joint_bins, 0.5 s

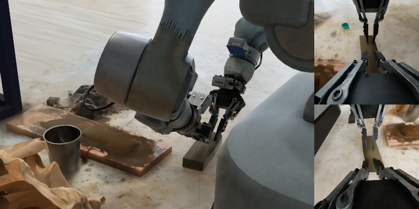R joints -57 40 -30 80 4 15 -36, 205 -114 36, -3 72 -69, 100 4 0, 16. L joints 57 -57 34 -86 0 10 27, 203 -73 44, 3 -71 -70, -100 -5 0, 17. Camera -318 885 697, 51 -73 -46, -82 -57 0

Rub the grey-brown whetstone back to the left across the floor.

128 127 128 137 127 117 127 42 130 130 129 140 128 114 126 44
